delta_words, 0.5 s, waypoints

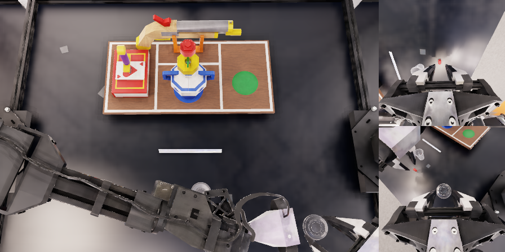R 244 610 -35, -49 70 52, 74 1 67, 46. L 55 648 -37, 2 100 -1, 12 -2 -99, 32. Camera 693, -1 96 27, 100 1 0

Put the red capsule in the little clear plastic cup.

R up 1 tipaway 0 close 4 L left 4 down 30 away 2 tipaway 1 ccw 1 tipleft 1 close 8
